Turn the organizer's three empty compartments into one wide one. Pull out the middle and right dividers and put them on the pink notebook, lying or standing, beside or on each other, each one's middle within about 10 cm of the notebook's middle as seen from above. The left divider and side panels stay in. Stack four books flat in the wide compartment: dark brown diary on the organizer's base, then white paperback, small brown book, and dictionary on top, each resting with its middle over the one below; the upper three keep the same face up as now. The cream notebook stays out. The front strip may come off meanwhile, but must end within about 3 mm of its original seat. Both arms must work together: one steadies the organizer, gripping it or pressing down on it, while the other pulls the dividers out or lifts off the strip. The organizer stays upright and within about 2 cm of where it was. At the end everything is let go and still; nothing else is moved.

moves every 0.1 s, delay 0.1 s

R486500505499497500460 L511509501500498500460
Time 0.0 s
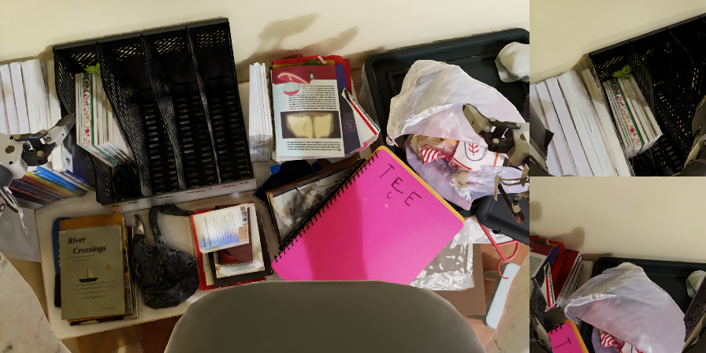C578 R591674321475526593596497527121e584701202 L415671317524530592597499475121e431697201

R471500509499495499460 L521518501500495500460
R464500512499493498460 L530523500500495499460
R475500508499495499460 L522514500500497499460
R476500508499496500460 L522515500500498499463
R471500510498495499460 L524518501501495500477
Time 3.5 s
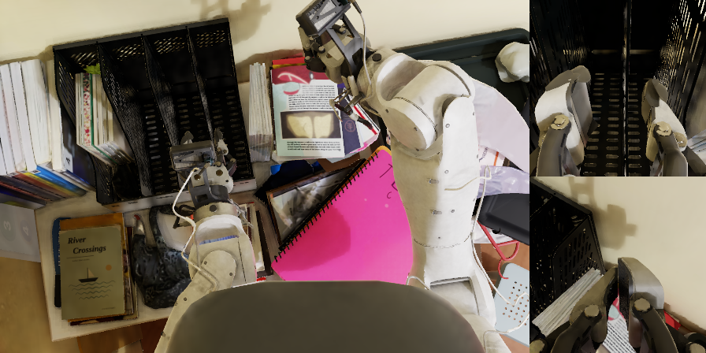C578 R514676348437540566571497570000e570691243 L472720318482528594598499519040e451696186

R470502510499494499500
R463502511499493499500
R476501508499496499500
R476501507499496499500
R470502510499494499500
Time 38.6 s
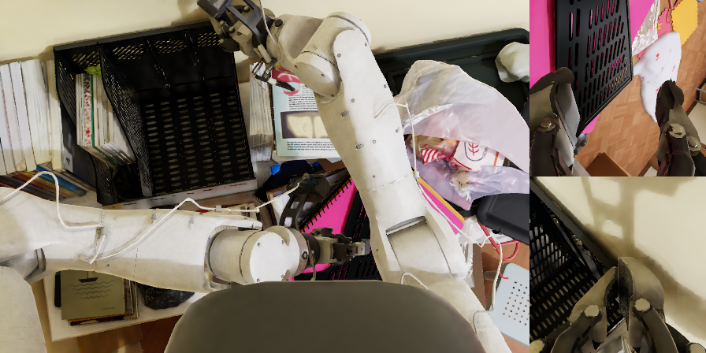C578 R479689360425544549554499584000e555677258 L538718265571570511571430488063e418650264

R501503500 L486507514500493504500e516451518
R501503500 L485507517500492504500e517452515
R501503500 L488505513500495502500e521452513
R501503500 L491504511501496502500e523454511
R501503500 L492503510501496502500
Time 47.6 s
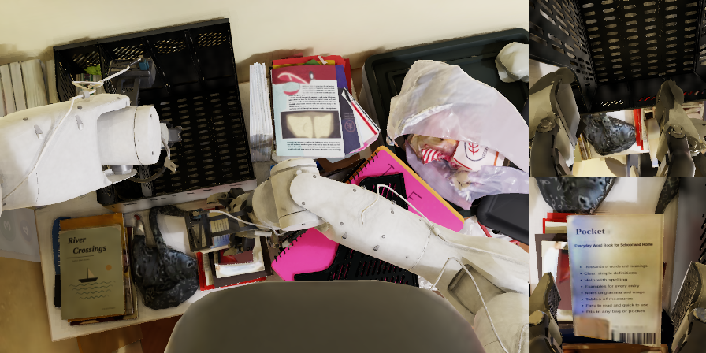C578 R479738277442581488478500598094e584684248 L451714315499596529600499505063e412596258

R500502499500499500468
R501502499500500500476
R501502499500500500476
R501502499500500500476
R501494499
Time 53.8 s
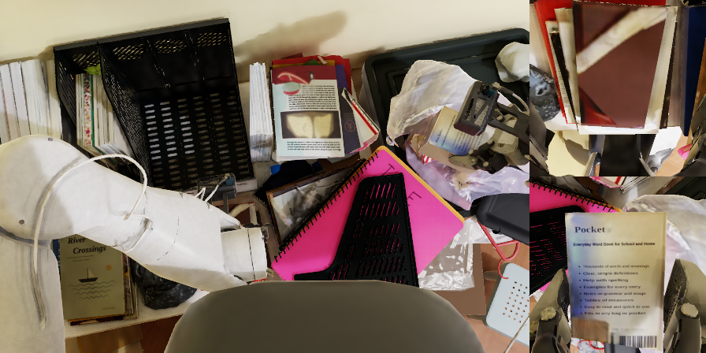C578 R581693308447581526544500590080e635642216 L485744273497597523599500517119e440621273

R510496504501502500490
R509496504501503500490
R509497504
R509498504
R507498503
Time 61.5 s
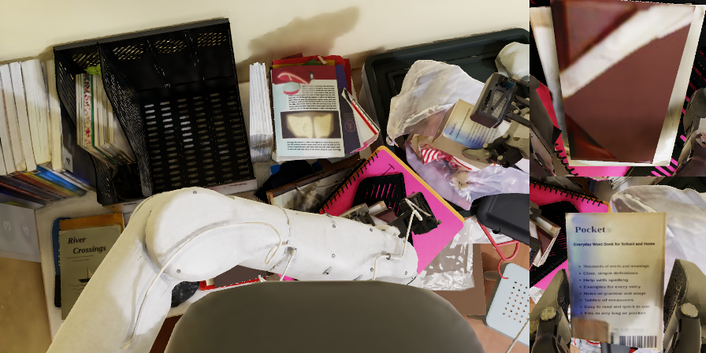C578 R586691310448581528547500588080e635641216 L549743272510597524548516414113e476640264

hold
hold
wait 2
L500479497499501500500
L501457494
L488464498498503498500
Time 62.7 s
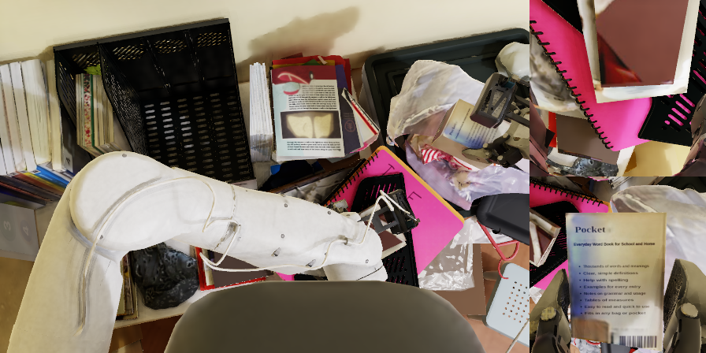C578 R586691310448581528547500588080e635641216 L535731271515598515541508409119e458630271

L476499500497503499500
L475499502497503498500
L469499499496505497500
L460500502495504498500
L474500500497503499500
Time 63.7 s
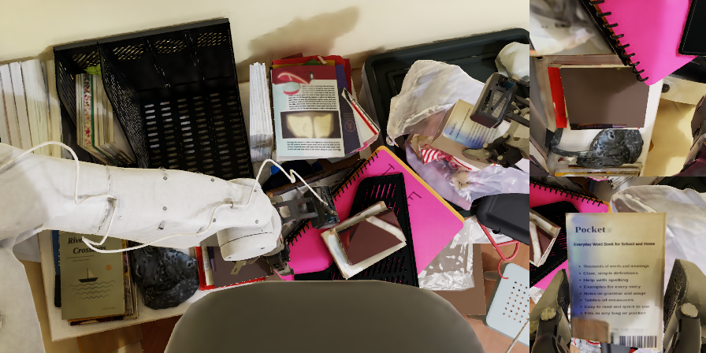C578 R586691310448581528547500588080e635641216 L505731271523597497527491404119e426624271

L481499500497503499500e487489495
L480499503498502499500
L484499502499502499500
L488500501499502500500
L491500500
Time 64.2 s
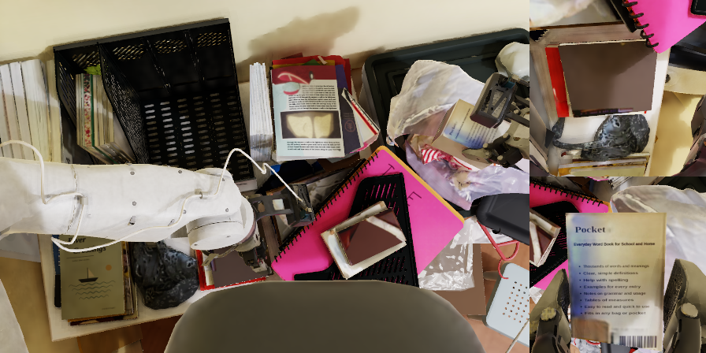C578 R586691310448581528547500588080e635641216 L497731271524597492522486403119e419621269

L492499501499501499500
L492499501
L492500501499501499500
L492500500
L494499501
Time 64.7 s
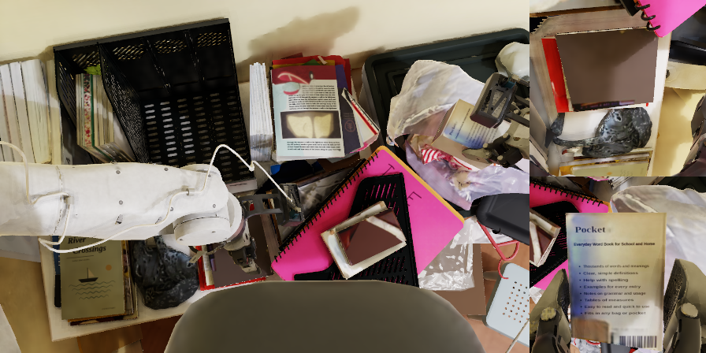C578 R586691310448581528547500588080e635641216 L493731271525596489520484403119e416620267

L498499501
hold
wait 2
L497514502
L494529504500499500500
L493531501
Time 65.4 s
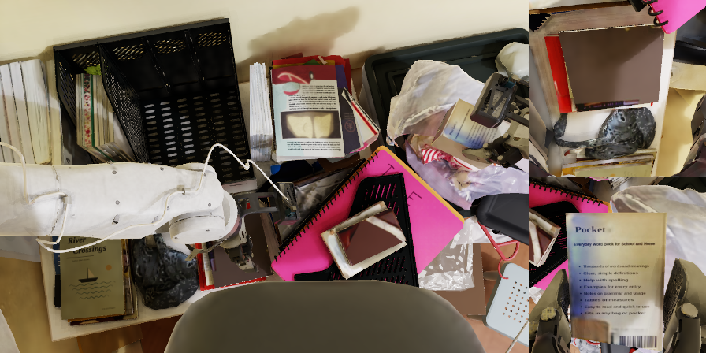C578 R586691310448581528547500588080e635641216 L491734272526596490520485403119e415622267

L494531500499498501500
L494534502499498500500
L494528501
L496524499
L499524499500499500500
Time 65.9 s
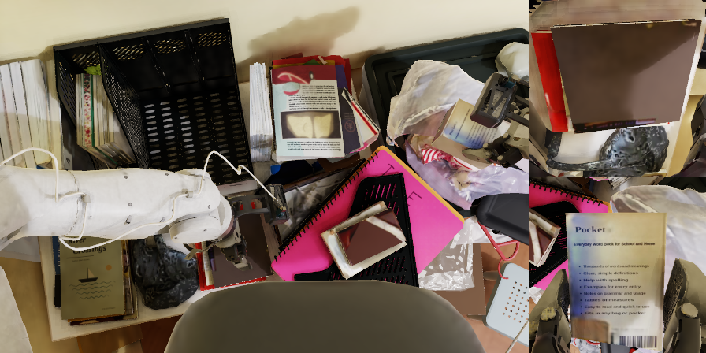C578 R586691310448581528547500588080e635641216 L489748273526596490522484404119e417631268

L499524498
L499522498
L501513490
L501505482
L502501478e502498501
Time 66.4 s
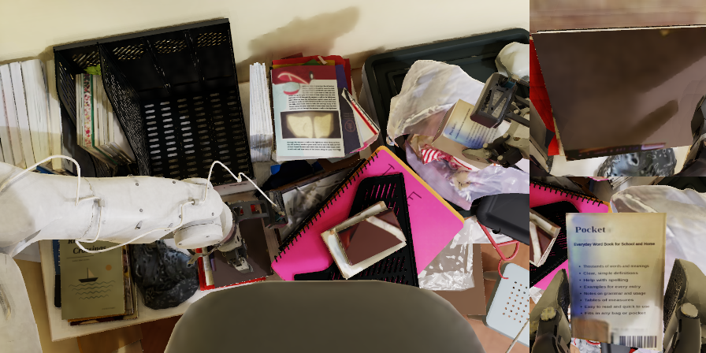C578 R586691310448581528547500588080e635641216 L488757271526596491523484404119e420637268

L501501477e502498501
L500501477
L501500476
L501498485
L500495494
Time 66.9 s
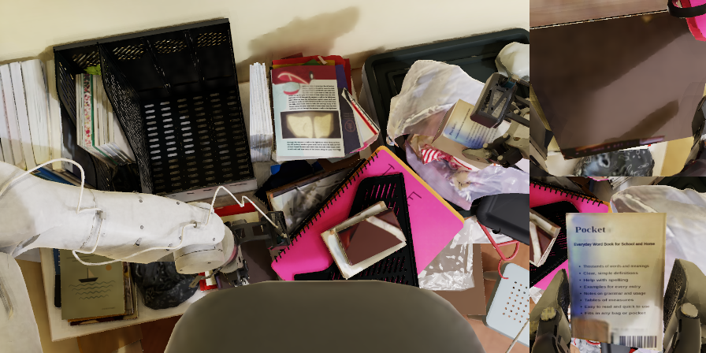C578 R586691310448581528547500588080e635641216 L489757262526596490523484404120e419636268

L492474504
L485454509
L491466509
L499487505
hold
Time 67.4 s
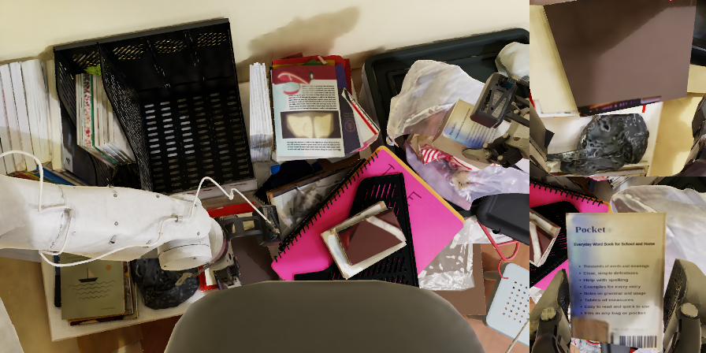C578 R586691310448581528547500588080e635641216 L485745263526596490523484404120e414627267

hold
hold
L501499497499499500500e501500500
L504499489496498498500e502499501
L508499479493497496500e503499501
L511498469489496494500e504498502
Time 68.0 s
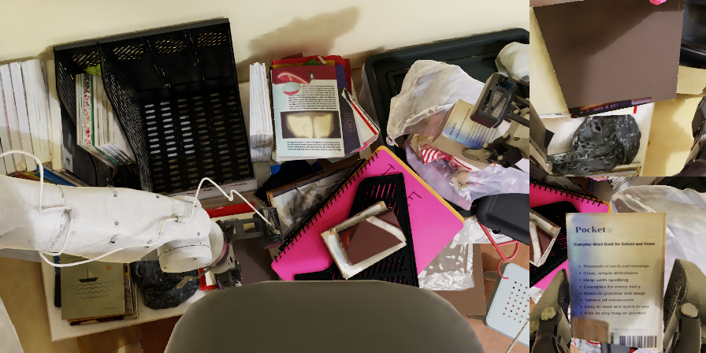C578 R586691310448581528547500588080e635641216 L487745260528595487525479405120e414627267

L513495462486494492500e505497502
L514492459484491492500e506496503
L515490458483487492500e507496503
L515488462483484492500e508496503
L513487467483481494500e508495503
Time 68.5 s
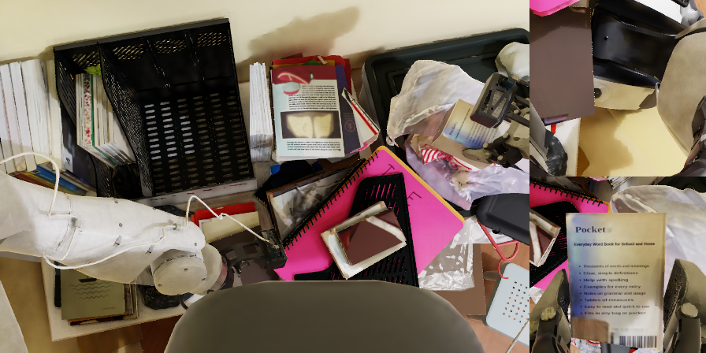C578 R586691310448581528547500588080e635641216 L495740240546583469536450421120e417625268

L511488475484478495500e509495503
L508490484485475497500e509494503
L501495494487472500500e509494503
L495499504489471502500e509494503
L487504510491471505500e509494503
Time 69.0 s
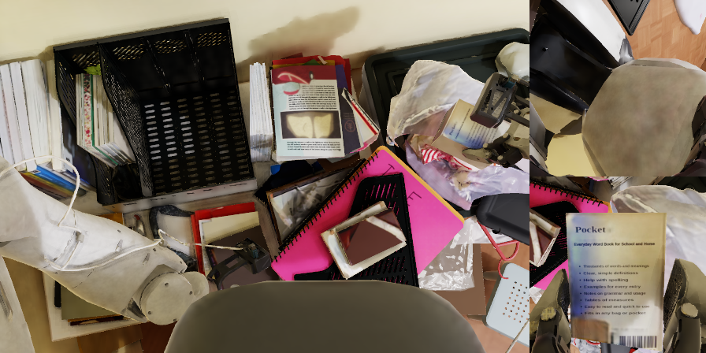C578 R586691310448581528547500588080e635641216 L500735232566571475560431461120e421623269

L479509516495471507500e509494502
L472511518497472509500e508495502
L466512519498473511500e507495502
L465512518500477511500e507495501
L465510515501480511500e506496501
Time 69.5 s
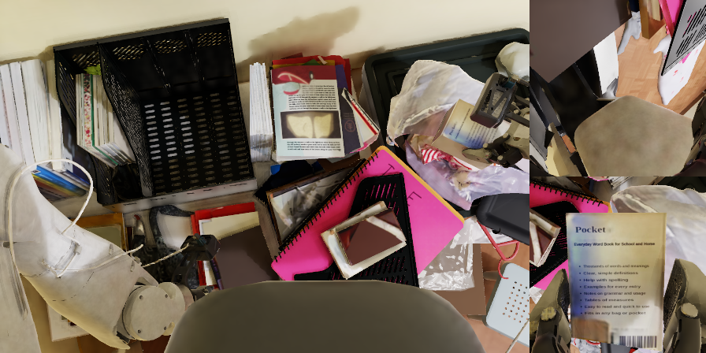C578 R586691310448581528547500588080e635641216 L488740242561579504579439504120e425620270

L467508513501484510500e505497501
L474505509501489507500e504497501
L484503506501494504500e502499500
L493501501e501500500
hold
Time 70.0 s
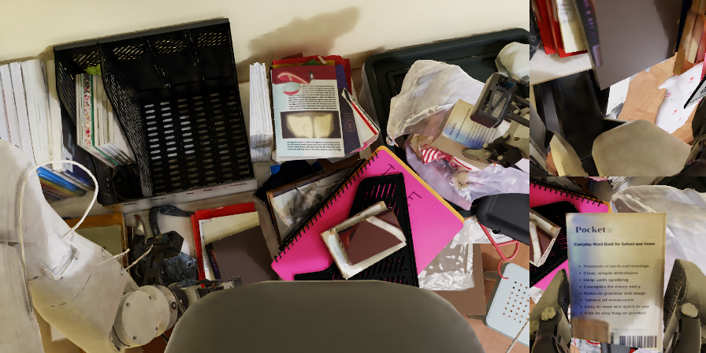C578 R586691310448581528547500588080e635641216 L476742247548586518584449520120e427619271

hold
hold
hold
L501503495504497494460
L502505490507494488460
L498510481505492486460
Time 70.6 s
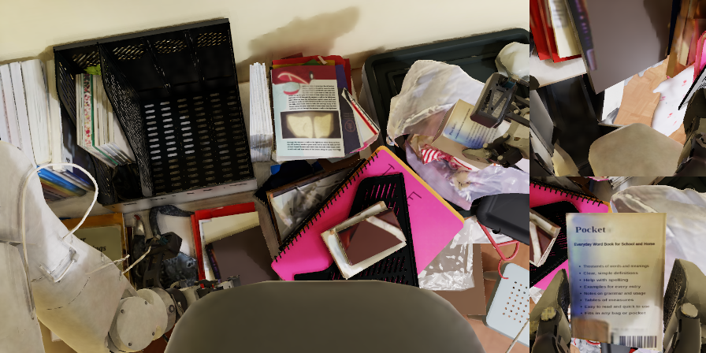C578 R586691310448581528547500588080e635641216 L477742247553581523579443520098e425623270

L498511482505492486465
L498512483505492486477
L499511483506492486490
L499514486505493489500
L501517489503495491500
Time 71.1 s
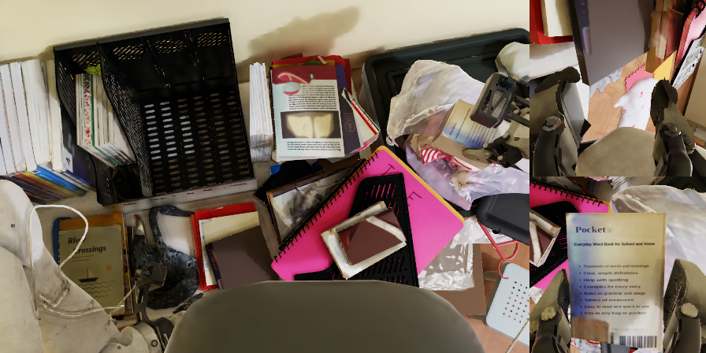C578 R586691310448581528547500588080e635641216 L478746240568561540558421520055e416646264

L505520498502497495500
L507524503e500519490
L514519507e504513495
L516514509
L518512510
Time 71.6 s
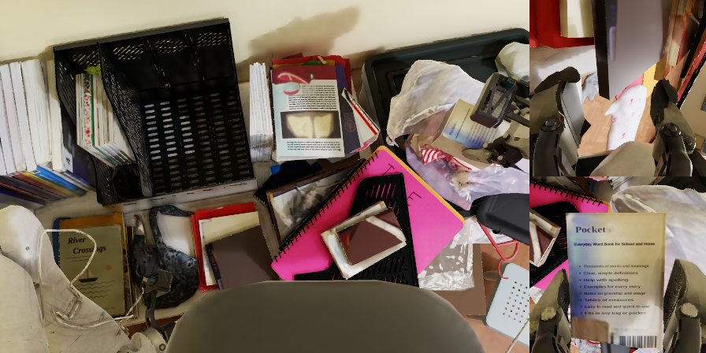C578 R586691310448581528547500588080e635641216 L482755241570556544553418521055e415658259

L517512510
L508508505500501500461
L498505499500501500461
L495495497500500500468
L496488498499500501480
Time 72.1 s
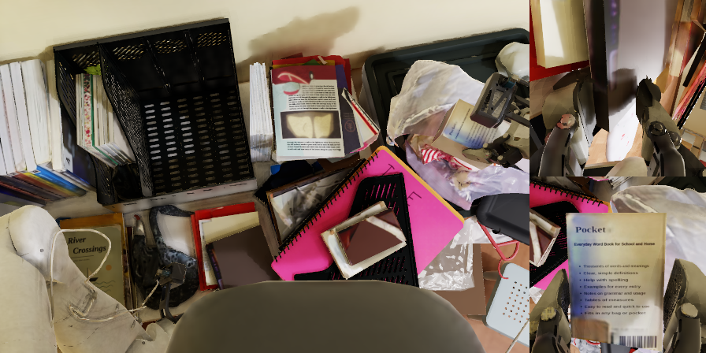C578 R586691310448581528547500588080e635641216 L487758244571555543552417520030e418660259

L499480499499500502479
L502475502499500503483
L507471504498499505480
L512469507498499507484
L499465511497500508485
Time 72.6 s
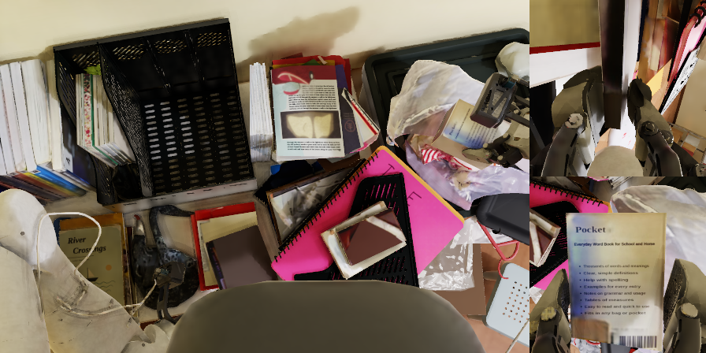C578 R586691310448581528547500588080e635641216 L488747244567561542557421523015e417650264

L482463514497501509487
L483477512499500506487
L495490506500500501487
L500499500
hold
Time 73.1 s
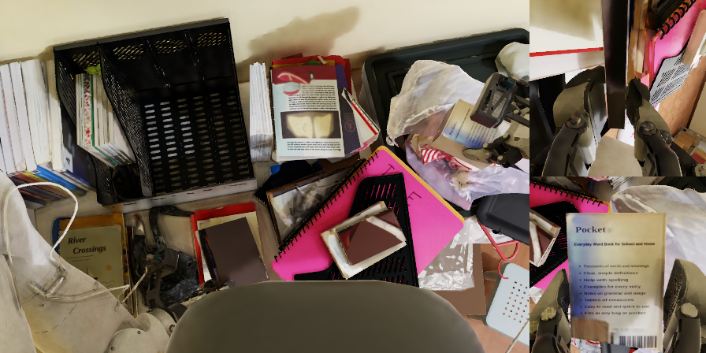C578 R586691310448581528547500588080e635641216 L484736248561568540564428525013e416632267

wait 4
L491483513501506501490
L482466526502512502490
L475458540505513504490
L475458541505513505490
L476462542504510507490
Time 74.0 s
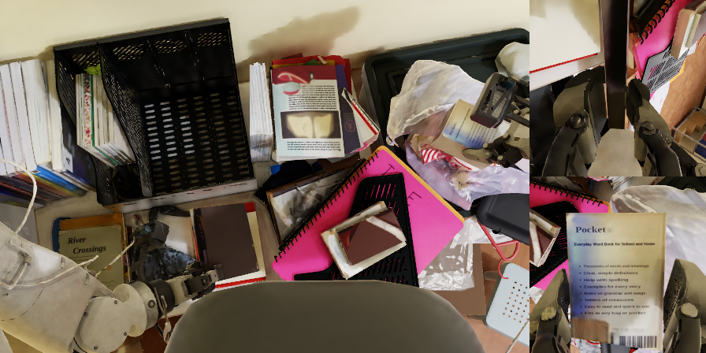C578 R586691310448581528547500588080e635641216 L479726254565569531569429516013e414612265

L476466543503508509490
L480473540502506510490
L482479539503503511490
L487485531502502510490
L488487531501501511490
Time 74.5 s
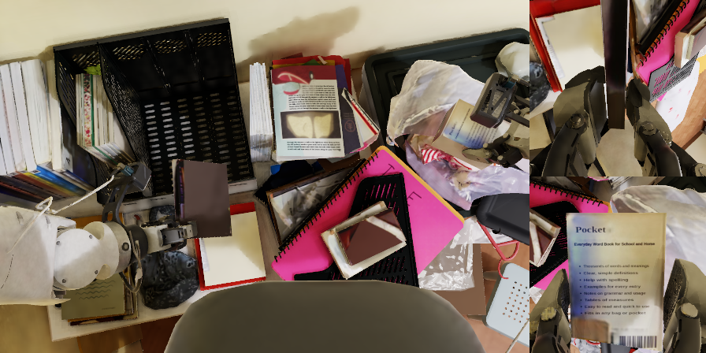C578 R586691310448581528547500588080e635641216 L468711274556579523581441505013e423582254

L487488534501500513490
L489489532501500511490
L489492532501499512490
L487494535500497515490
L492495528500499512490
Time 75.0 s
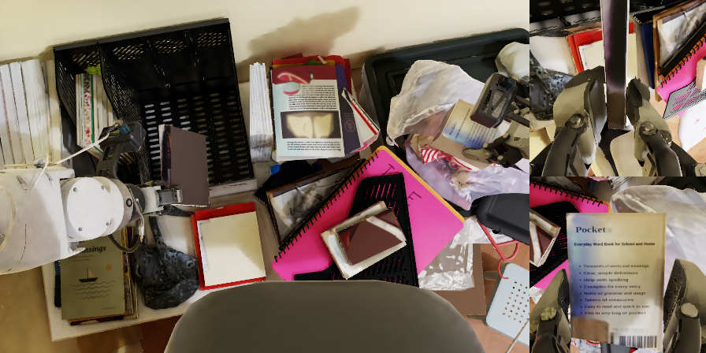C578 R586691310448581528547500588080e635641216 L461707288537590523592461507013e432575250

L492499527500499513490
L487505529498497517490
L487512530498498518490
L488519527497498519490
L489527519496497519490
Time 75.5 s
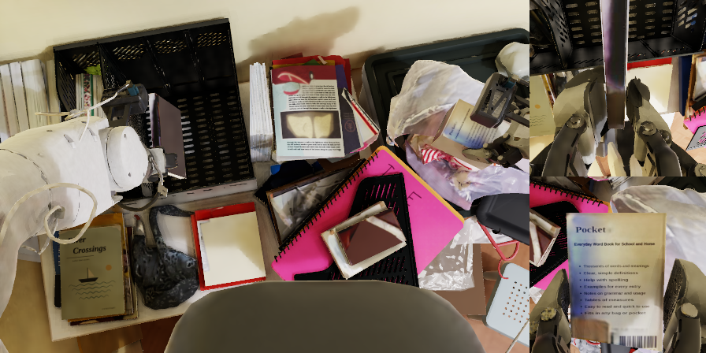C578 R586691310448581528547500588080e635641216 L455710301509597521599489513013e445577253

L492531516496498518490
L496522508497499510490
L497523507498499509490
L491529508497498514490
L495526506497499512490e504530516
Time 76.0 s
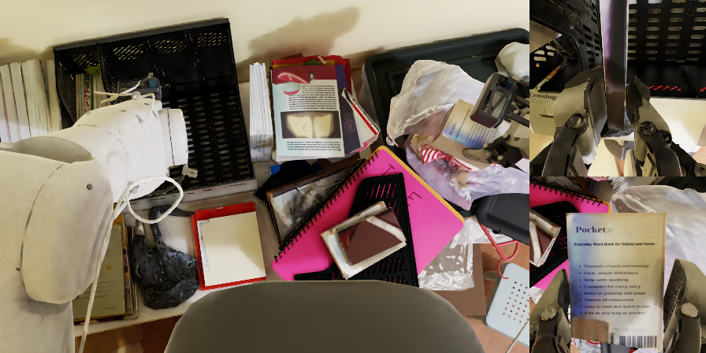C578 R586691310448581528547500588080e635641216 L450722307482597515597515517013e456589261

L495523506498499509490e496527514
L496522506498498507490
L496521503498499507490
L496515503499499506490
L495512502499499503490e490515507
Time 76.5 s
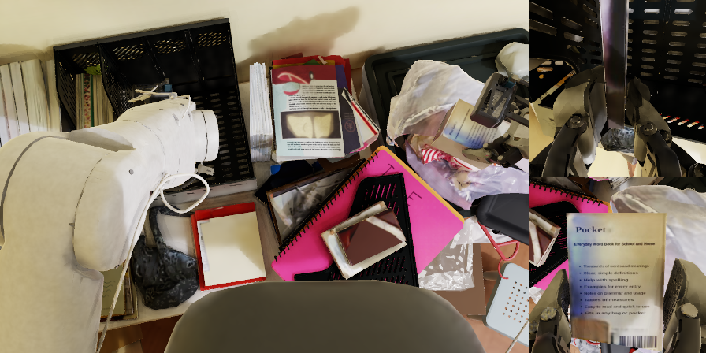C578 R586691310448581528547500588080e635641216 L448733309467594511594531518013e459603267

L496511502e484512507
L498510501
L499508501
L497507502501500501490
L497507502
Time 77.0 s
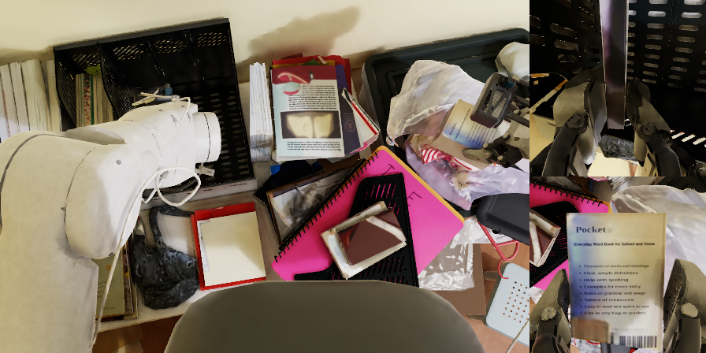C578 R586691310448581528547500588080e635641216 L447737309466593510593532518013e456608269

L496507501500500502490e490510504
L496505501e489508503
L500503501
hold
L499499503
